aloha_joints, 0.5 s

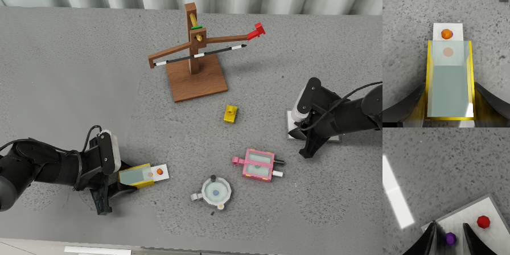R joints -1 102 -64 40 48 -86, 369 -187 20, 24 46 -85, 89 -46 0, 22. L joints 2 80 -37 -51 54 109, 240 175 20, 18 -59 -79, -95 -30 1, 40. Camera -1 -5 715, 46 7 -88, 6 -100 -4
[0.028, 1.396, -0.652, -0.890, 0.949, 1.901, 0.40, -0.017, 1.772, -1.114, 0.699, 0.837, -1.497, 0.22]

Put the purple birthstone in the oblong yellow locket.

[0.028, 1.396, -0.652, -0.890, 0.949, 1.901, 0.00, -0.017, 1.781, -1.097, 0.733, 0.818, -1.536, 0.23]
